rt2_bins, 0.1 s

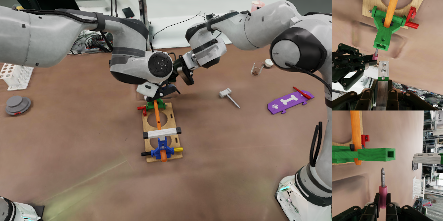R 567 -23 130, -4 87 -49, -2 49 87, 13. L 486 9 228, 68 12 -72, -31 94 -13, 20. Camera -202 3 857, 62 -6 -79, -10 -99 0

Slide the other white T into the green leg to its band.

0 128 128 128 128 128 128 255 127 122 127 135 128 116 254
